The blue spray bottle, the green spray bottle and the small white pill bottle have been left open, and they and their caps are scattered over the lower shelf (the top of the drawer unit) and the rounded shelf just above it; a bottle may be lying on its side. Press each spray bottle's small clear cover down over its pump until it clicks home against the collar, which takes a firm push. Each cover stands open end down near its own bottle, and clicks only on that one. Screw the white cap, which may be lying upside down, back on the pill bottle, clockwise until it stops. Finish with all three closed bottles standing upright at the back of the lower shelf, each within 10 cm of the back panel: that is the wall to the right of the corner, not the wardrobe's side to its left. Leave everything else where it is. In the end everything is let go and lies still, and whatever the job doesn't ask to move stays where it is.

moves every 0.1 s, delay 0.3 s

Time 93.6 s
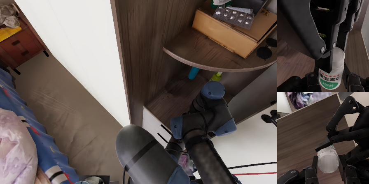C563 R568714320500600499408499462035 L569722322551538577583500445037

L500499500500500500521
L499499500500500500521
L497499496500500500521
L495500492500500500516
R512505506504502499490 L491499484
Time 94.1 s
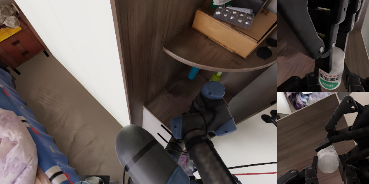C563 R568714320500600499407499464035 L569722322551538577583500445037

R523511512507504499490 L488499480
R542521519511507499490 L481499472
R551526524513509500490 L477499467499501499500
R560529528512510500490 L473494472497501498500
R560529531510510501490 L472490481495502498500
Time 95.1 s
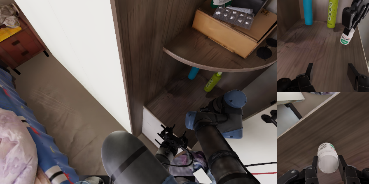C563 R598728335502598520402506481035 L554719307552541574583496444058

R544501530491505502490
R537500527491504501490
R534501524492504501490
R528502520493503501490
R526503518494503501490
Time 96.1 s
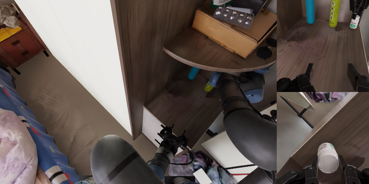C563 R635731360500600501400500497035 L552717307551544574584495445058

R500503499
hold
hold
hold
hold
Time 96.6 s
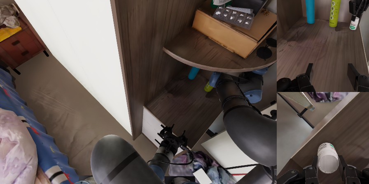C563 R636734361500600501400500497035 L552717307551545574584495445058

hold
R500501500499500500522
R500500500499500500522
R500499496499500500522
R500498493500500500518
R500495484500500500505
R501493478
R496493468500501499500
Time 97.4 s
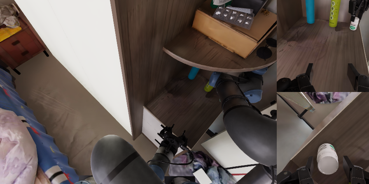C563 R636734360500600500400500497054 L552717307551545574584495445058

R491494463500501498500
R473501464497503495506
R459508470495503493506
R455510469496503494513
R462507464499501497508
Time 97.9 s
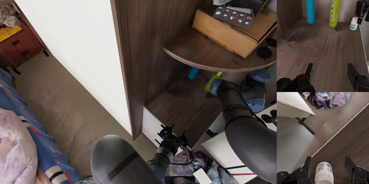C563 R635733348501600499400501498056 L552717307551545574584495445058

R479499463502499502515
R490495465504497506508
R500492473505497507511
R500494479504498505500
R500496490502499502500
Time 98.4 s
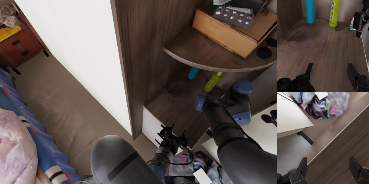C563 R618735331506600496400506500073 L552717307551545574584495445058

R500498496
hold
hold
hold
hold
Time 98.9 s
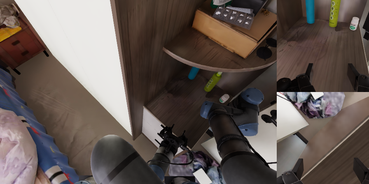C563 R618734324500600500400500498080 L552717307551545574584495445058

hold
hold
hold
hold
hold
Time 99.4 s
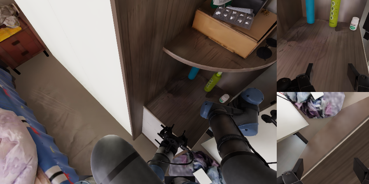C563 R618734324500600500400500498080 L552717307551545574584495445058

hold
hold
hold
hold
hold
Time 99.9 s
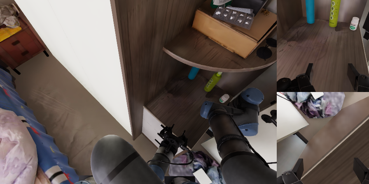C563 R618733324500600500400500498080 L552717307551545574584495445058

done
